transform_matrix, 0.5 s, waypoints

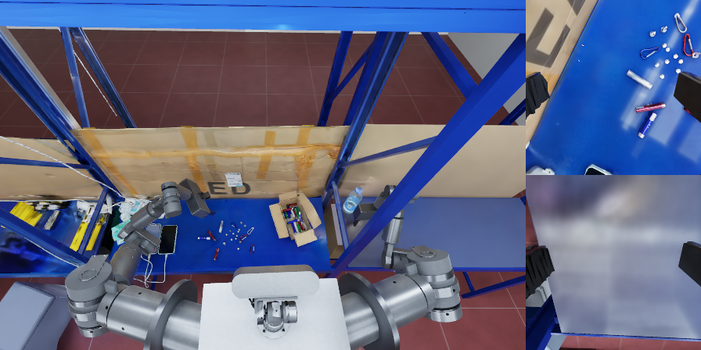R 408 -523 75, -2 1 -100, 2 -100 -1, 96. L 479 250 196, 24 -33 -91, -90 -44 -8, 96. Camera -128 36 1299, 57 -4 -82, -4 -100 1
right matrix: 1.000 0.023 -0.019 0.408 0.024 -1.000 0.012 -0.523 -0.019 -0.013 -1.000 0.075; gripper: 0.096
left matrix: 0.371 -0.897 0.239 0.479 -0.837 -0.435 -0.333 0.250 0.403 -0.077 -0.912 0.196; gripper: 0.096

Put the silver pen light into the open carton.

left matrix: 0.140 -0.989 -0.038 0.372 -0.944 -0.122 -0.306 0.161 0.298 0.079 -0.951 0.156
